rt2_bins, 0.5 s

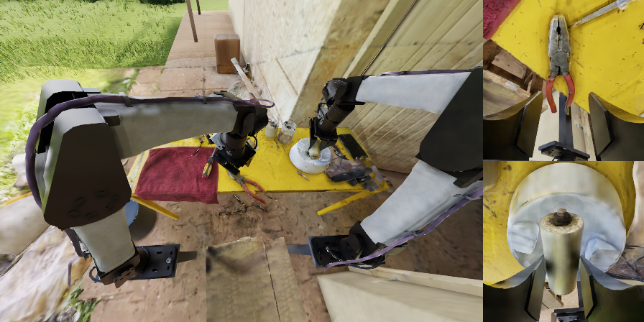R 364 -312 76, 14 -4 -99, -23 -97 0, 40. L 264 4 80, 11 7 -99, 75 -66 4, 56. Camera 18 24 515, 54 -5 -84, -5 -100 2

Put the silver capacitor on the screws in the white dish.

0 128 128 128 128 128 128 255 128 128 128 129 127 127 91
